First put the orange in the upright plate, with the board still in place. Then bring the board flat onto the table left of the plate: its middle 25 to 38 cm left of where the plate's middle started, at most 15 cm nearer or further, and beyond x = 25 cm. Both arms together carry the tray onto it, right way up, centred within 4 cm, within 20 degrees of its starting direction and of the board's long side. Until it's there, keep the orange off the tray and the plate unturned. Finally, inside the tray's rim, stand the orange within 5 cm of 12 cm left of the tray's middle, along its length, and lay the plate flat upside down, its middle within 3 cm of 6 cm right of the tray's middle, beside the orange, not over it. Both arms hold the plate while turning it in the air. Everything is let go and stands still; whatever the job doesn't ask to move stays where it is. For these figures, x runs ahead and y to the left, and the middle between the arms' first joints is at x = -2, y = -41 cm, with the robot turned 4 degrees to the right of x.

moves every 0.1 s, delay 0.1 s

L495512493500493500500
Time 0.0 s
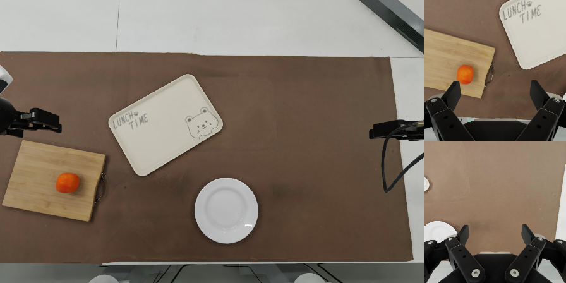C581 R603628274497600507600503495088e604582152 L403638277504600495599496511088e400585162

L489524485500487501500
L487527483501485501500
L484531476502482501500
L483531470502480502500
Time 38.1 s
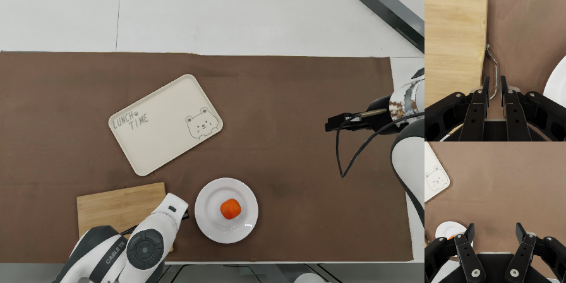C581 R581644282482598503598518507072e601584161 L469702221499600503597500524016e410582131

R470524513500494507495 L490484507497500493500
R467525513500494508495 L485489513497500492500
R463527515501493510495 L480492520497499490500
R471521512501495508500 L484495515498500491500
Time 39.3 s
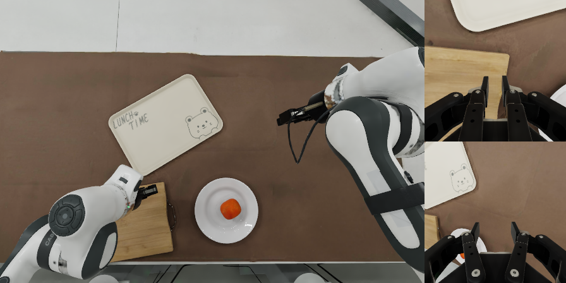C581 R555665291464593497591536522056e597590175 L450695241518598506593481530020e406582133

R469520520500495508495 L482508530499499490505
R467521521501494508495 L483507533499499488505
R463523522501493509495 L479506538499498487505
R469518519501495508500 L482506532499499489500
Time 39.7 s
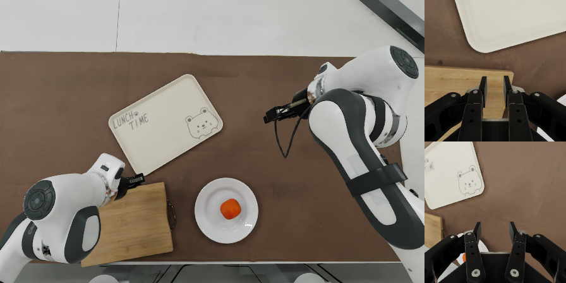C581 R547671295459591494587541526051e595594182 L443694249526596508591473533025e405582138

R468519520501495508495 L481507533499498489500
R467520521501494509495 L481507535499498488500
R462522522501494509500 L478506538500498487500
R469518519501495508500 L482507531499499490500
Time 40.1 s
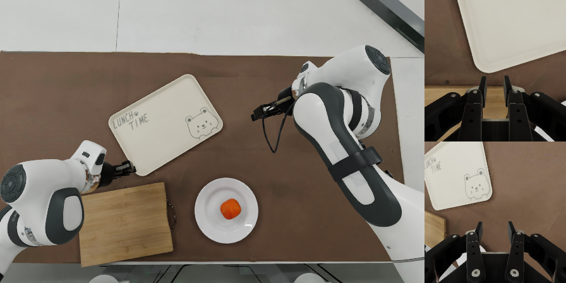C581 R538678298453588491583547530045e593599188 L436694259533594510587465535025e403582145

R468520520501495508495 L481507532499499489505
R466520521501494509495 L481506534499499488505
R462522523501494510495 L477506538500499487505
R469518521501495508500 L481507531499500489500
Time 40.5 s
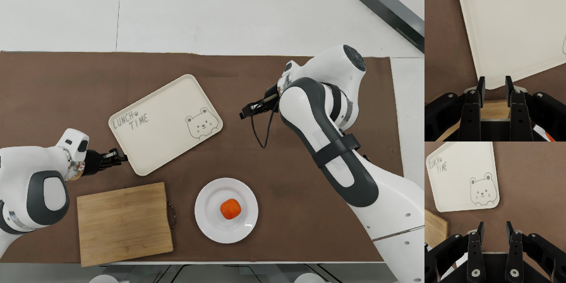C581 R529684302449585488578552534040e591605195 L428694267540591512583458538030e402583152

R470520521500496508495 L480507533499499489500
R469521520500495508495 L480507536500499488500
R466523520500495509500 L477506540501498487500
R472518517500495508500 L481507533501499489500
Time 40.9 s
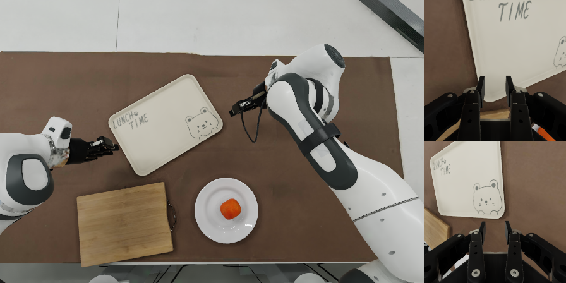C581 R521691306445582486574556537035e589613201 L421693276547587513578452540030e399584160

R475521515500496507500 L480509535500499489500
R478524513500496507500 L479510537501499488500
R480525510500497506500 L478510538501499488500
R483530508501498506500 L480519536501499489505
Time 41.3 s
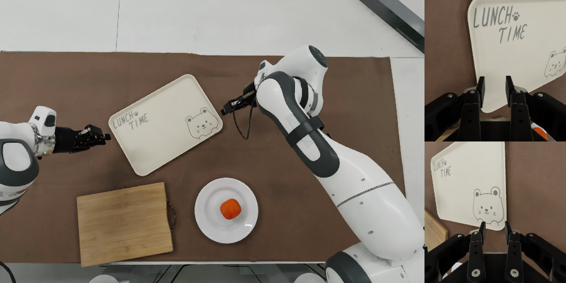C581 R516700308442580483570559539035e587620206 L414693285553583515573446542030e397587168

R486531507501499505500 L485525531501499490505
R489530506501499504500 L490527527501500491505
R492520506501500503500 L495522519501501493500
R493509507502500503500 L499521514501501494500
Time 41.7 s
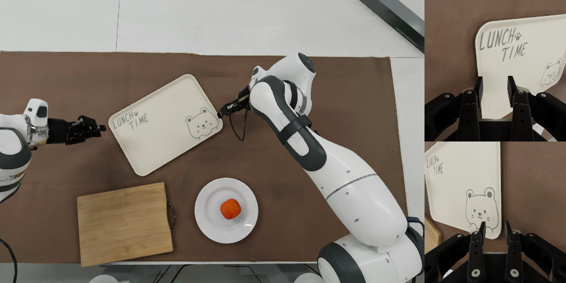C581 R514709307442579481569560540035e586625209 L410699291557580516569442543035e394591176

R493500508502500503500 L501520510502501495500
R494496507502500504500 L502520507502501495500
R494496507502500503500 L502520506502500496500
R495498506501500503500 L501520507502500497500
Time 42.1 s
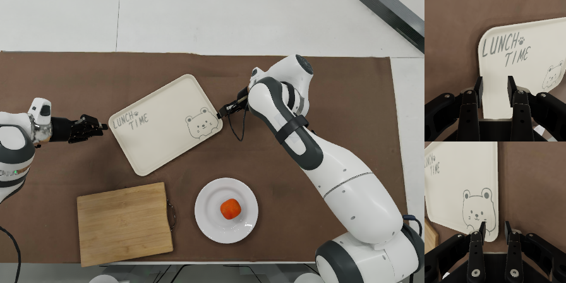C581 R513710308441579482569560541035e586626209 L410702292559579515569441542035e394592179

R496500505 L501520507502500497500
R497501504 L501520507502500497500
R498502503 L502520507502500497500
R499501501 L502518508502500497500
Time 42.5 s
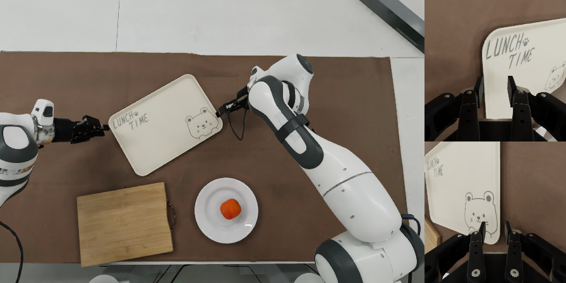C581 R512710309440578483567562541035e586627210 L410705292559579515569441543035e393593181

L502515508502500497500
L502512508502500497500
L502511508502500497500
L502510508503500497500
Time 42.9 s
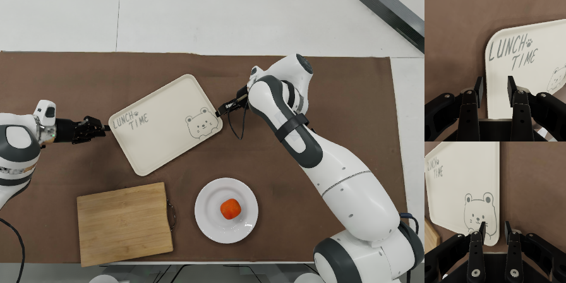C581 R512710310439578483567562541035e586628210 L410707292559579515568441543035e393594182

L502510507502500497500
L501510506
L500507504
L499503503
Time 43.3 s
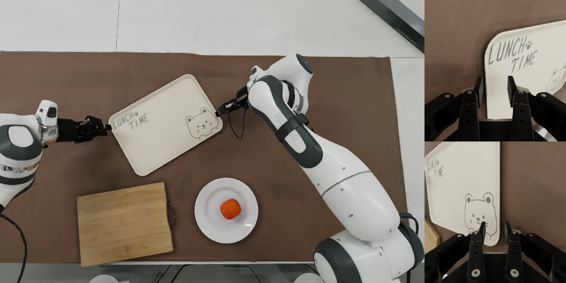C581 R512710310439578483567562541035e586628210 L411709294561578516567439542035e393595183

hold
L499498500
L499497499
L499498498
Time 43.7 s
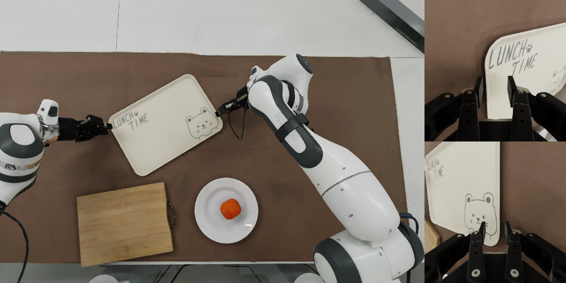C581 R512710310439578483567562541035e586628210 L411710295561577516567438541035e393596184

L499498498
L499498497
L500498497
L500498497
L501498497
L501498497
L501498497
L501498497
L501499497
L501499497
L501500497
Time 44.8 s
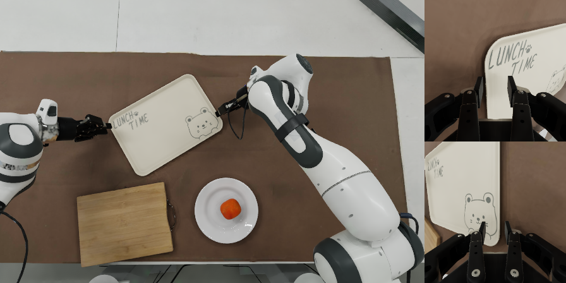C581 R512710310439578483567562541035e586628210 L410709295561577517567438541035e393596184

L500500497
L500501497
hold
hold
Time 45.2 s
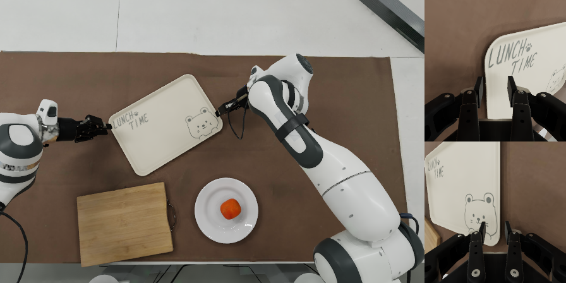C581 R512710310439578483567562541035e586627210 L410709294561577516567438542035e393596184

hold
hold
hold
hold
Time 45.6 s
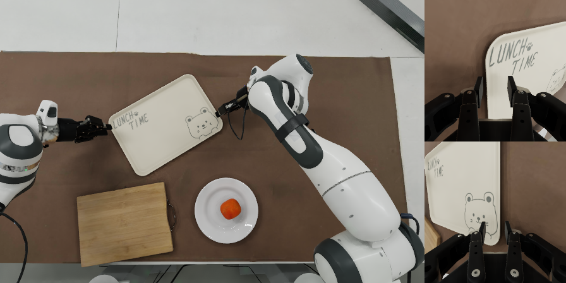C581 R512710309439578482567562541035e586627210 L410709294561577516567438542035e393595184

hold
R500504501500501500495 L500504501
R500508501500501500495 L500507501
R499510501 L500510502
R499511503 L500512503501500500494
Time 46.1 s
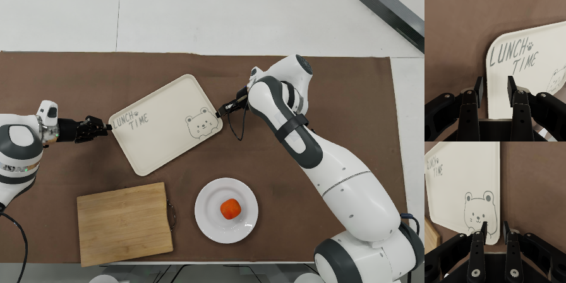C581 R512711308440578482567562540030e586627210 L410710293561577516567439542035e393595184

R499512504 L500514504501500501494
R498513506 L499516505501500501494
R498512506 L500516507
R497510507 L500514508
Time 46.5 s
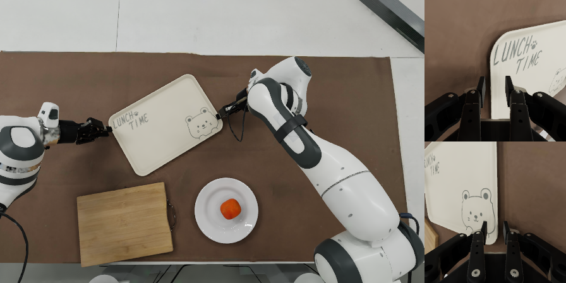C581 R512713307440578481568562540030e586627210 L410711292561578516567439542029e393596184

R497508508 L500512508
R497507508 L501510508
R497507508 L501509509
R497507508 L501508509
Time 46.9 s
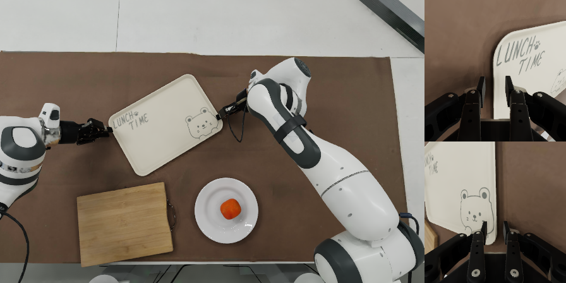C581 R512713308440578482568562539030e586627210 L410712292561578515567439542029e393596185

R497506507 L501508509
R497506506 L501508508
R497506505 L502506507
R497506505 L502502507
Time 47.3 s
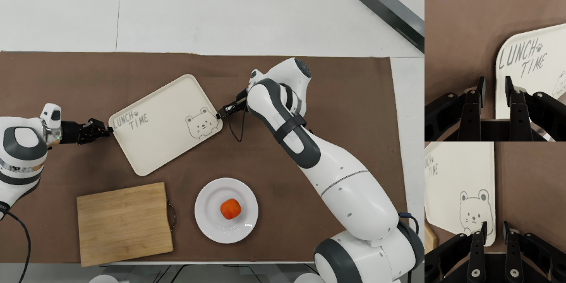C581 R512713308440578483568562540030e586627210 L410714293561578516567439542029e393597185

R497506504 L501501505
R497506504 L500501504
R497506504 L500501502
R498506503
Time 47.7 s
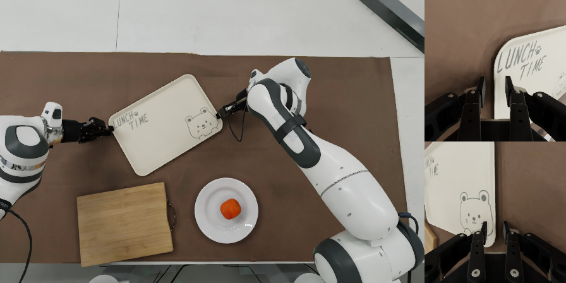C581 R512713309439578483568562540030e586627210 L410714294561578517567439541029e393597186

R498506503
R498506502
R498506502
R497506501501499500490 L501501501500500500493
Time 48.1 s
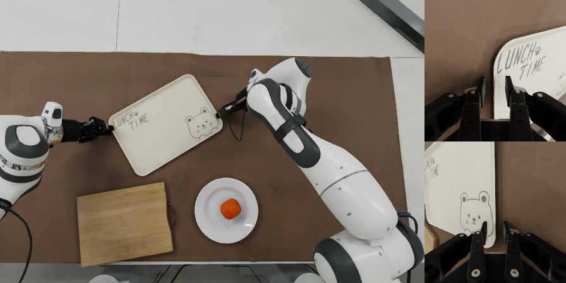C581 R512713309439578483568562540030e585628210 L410714294561578517567439541029e393597186

R496506500500499500490 L503502502500500500493
R494506499500499500483 L504503503500500500485
R494503497500500500492 L505502504500500500492
R494503497500499500493 L504502503500499500492
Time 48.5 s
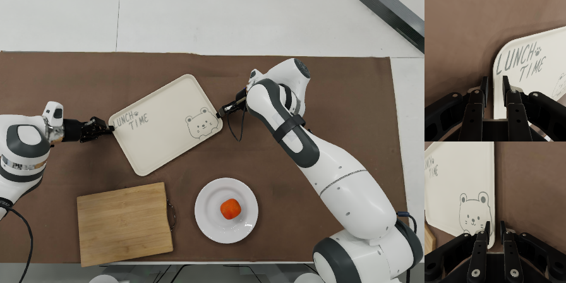C581 R511714309439578483567562541013e585628210 L411715295561578516567439541015e393598187

R496501497 L503500502
R498499497
R498499497
R498499497
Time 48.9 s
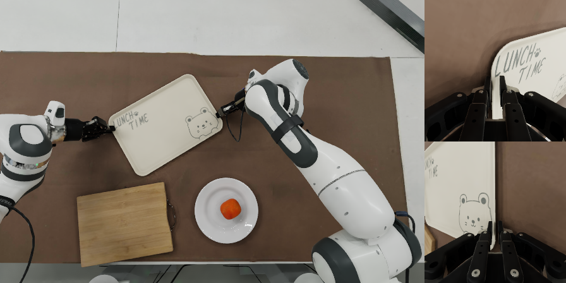C581 R511715309439578484567562541013e585628210 L412715295561578517567438541014e393598187

R498499497
R498499497
R499499497
R500499497
R501499498
R502499498
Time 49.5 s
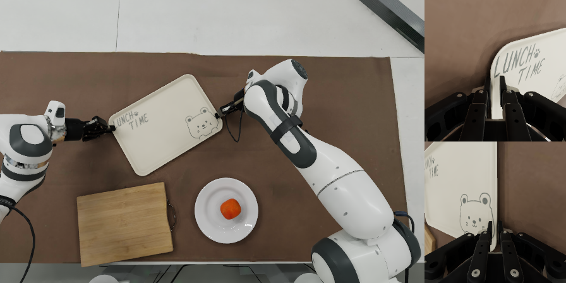C581 R510715309439577483567562541013e585628210 L412715296561578517567438541014e393598187

R502499498
R502499498499500500487 L500499499500500500487
R502499498499500500487 L500499499500500500487
R502499498499500500488 L500500499500500500487
R500497499499500500495 L501498498500501499495
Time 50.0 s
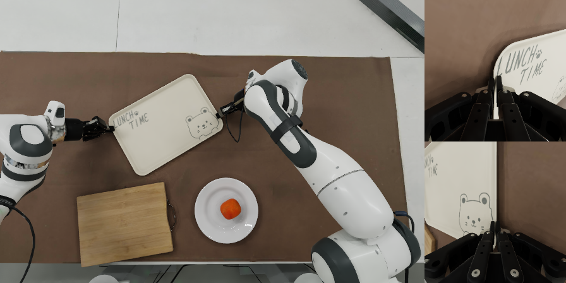C581 R510715309439578483567562541005e585628210 L412716296560578517567439542006e393598187

R500497499499500500495 L501498498500501499495
R500497499499500500495 L501498498500501499495
R500497499 L501498498
R500497499 L501498498
R500497499 L501498499
R500497500 L501498499
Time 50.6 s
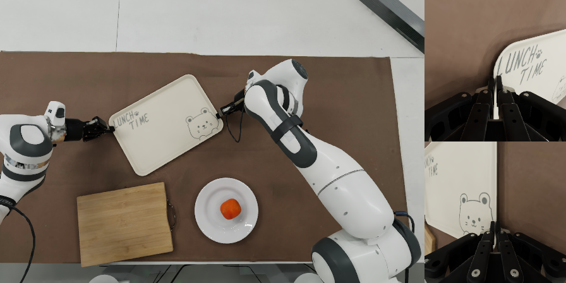C581 R510715308439577483567562541005e585628210 L412716295561578517567439542006e393598187

R496483492 L497483492
R493468483500502500495 L494469486
R490457473 L490457478500502500495
R488450463501503499495 L488451470
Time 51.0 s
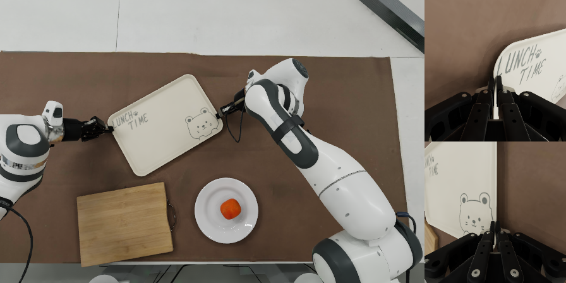C581 R509710307439577482567562540005e585625208 L411711295562576517566437541005e392596184

R486457453501504499495 L486458462499503502495
R485467447501504499495 L485467458499504503495
R487480451501505499495 L487479461498504503495
R487489450501505500495 L486488461498504504495
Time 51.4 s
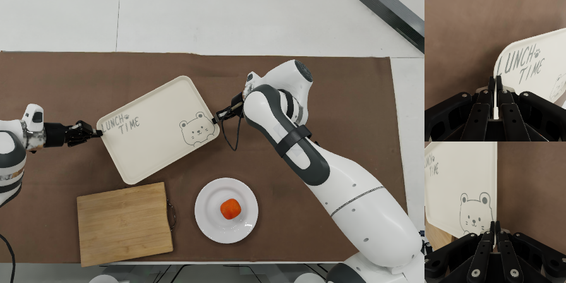C581 R505698296439577483568562539005e586613201 L406700286564575516566436539005e392591176

R486494449502505500495 L486493461499504504495
R485497446502506500495 L485495460499505504495
R484497444502506500495 L484496458499505503495
R484496443503506500495 L484496457500505503495
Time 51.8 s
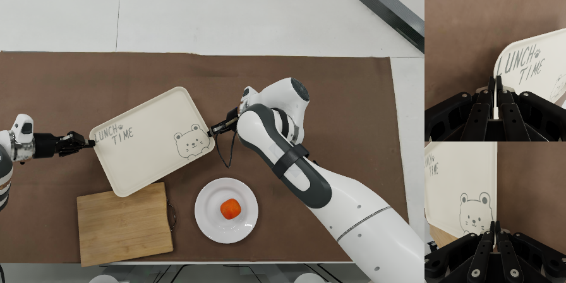C581 R501698284438577484569563536005e585604192 L401699277564576514567437538005e392588169

R484496442503506499495 L485496456500505503495
R489495454503505499495 L490496465500504503495
R489495454502505500495 L490495465500504503495
R488496453502505500495 L489495464499504503495
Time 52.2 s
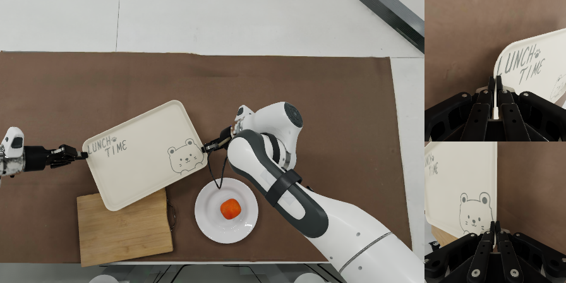C581 R497697271438577486570562535005e585597183 L397699267564576512568436536005e392586164

R485497449502506500495 L487496461499505503495
R488496457503505500495 L489496467500504503495
R488495455503505500495 L490496466500504503495
R488495453503506500495 L490495464500504503495
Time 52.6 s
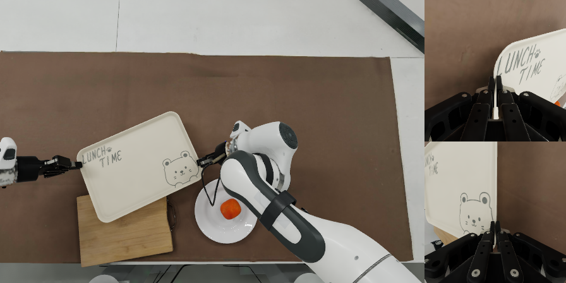C581 R492698260438577487571562533005e585593177 L393699259564576510570437534005e392584159

R486495449503506500495 L488495461499505503495
R489494457503505500495 L491495467499504502495
R489493456503505499495 L491495466499504502495
R489494455503505499495 L491496464500504502495
